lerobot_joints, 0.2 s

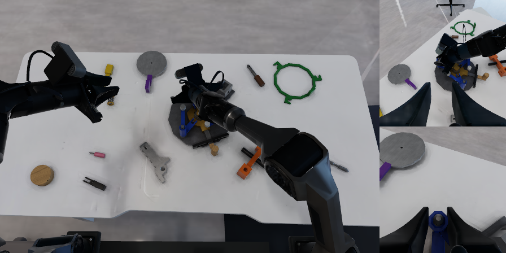R joints 39 129 -90 -54 18 64, 477 20 68, 68 26 -69, 36 -93 1, 20. L joints 7 73 -68 -52 64 72, 323 188 320, 51 -64 -57, -78 -62 0, 24. Camera 2 1 852, 40 2 -92, 2 -100 -1
{"right_j1.pos": 39.2, "right_j2.pos": 128.6, "right_j3.pos": -89.6, "right_j4.pos": -53.5, "right_j5.pos": 18.2, "right_j6.pos": 64.3, "right_grip.pos": 20, "left_j1.pos": 6.6, "left_j2.pos": 73.4, "left_j3.pos": -68.1, "left_j4.pos": -52.0, "left_j5.pos": 64.0, "left_j6.pos": 71.9, "left_grip.pos": 24}

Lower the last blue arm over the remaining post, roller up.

{"right_j1.pos": 39.2, "right_j2.pos": 128.6, "right_j3.pos": -89.6, "right_j4.pos": -53.4, "right_j5.pos": 18.2, "right_j6.pos": 64.0, "right_grip.pos": 0, "left_j1.pos": 6.4, "left_j2.pos": 73.9, "left_j3.pos": -68.4, "left_j4.pos": -51.5, "left_j5.pos": 64.0, "left_j6.pos": 71.2, "left_grip.pos": 26}
